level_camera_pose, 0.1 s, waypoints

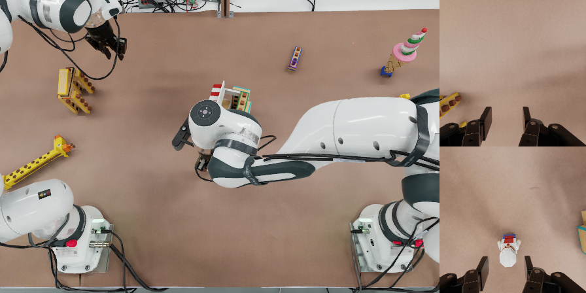R -42 911 296, 0 100 1, 47 0 88, 50. L -396 834 670, 0 100 -1, 98 0 -19, 44. Camera 1038, -1 94 35, 100 1 0
R489728324500600501547500588050 L401709418500600499598500481044

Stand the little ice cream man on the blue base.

R489732324500600501545500589049 L401709418501600499598499483044
